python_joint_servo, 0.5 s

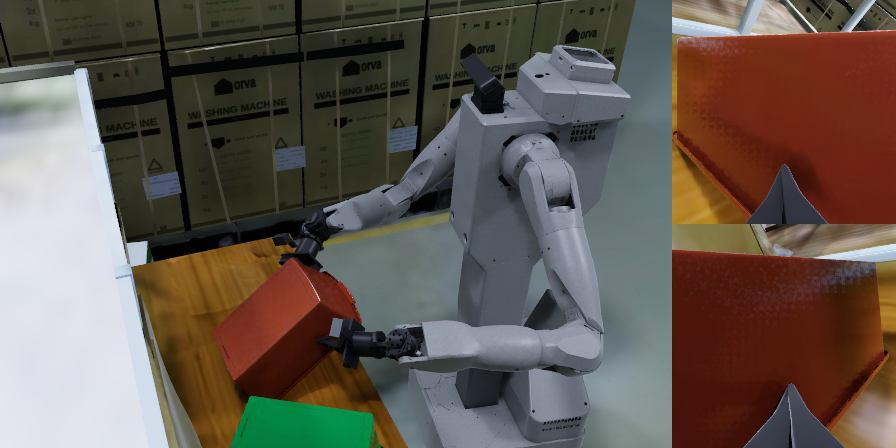R joints -38 -6 44 88 -65 -39 -13, 674 227 173, 53 78 -33, 63 -62 -46, 0. L joints -2 52 11 -99 73 42 20, 621 441 171, 78 -54 -31, -36 -80 48, 0. Torso joints -345. Base. Camera 813 1693 1374, -15 -81 -56, -98 18 0
right.servo_j([-0.666, -0.113, 0.768, 1.528, -1.142, -0.675, -0.234])
right.gripper.move(0.000)
left.servo_j([-0.036, 0.901, 0.196, -1.723, 1.272, 0.733, 0.349])
left.gripper.move(0.000)
torso.move(-0.345)
base.move(0.000, 0.000, 0.000)

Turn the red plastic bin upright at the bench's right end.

right.servo_j([-0.674, -0.136, 0.699, 1.626, -1.261, -0.682, -0.332])
left.servo_j([0.035, 0.952, 0.165, -1.794, 1.481, 0.737, 0.176])
base.move(0.000, 0.000, -0.001)
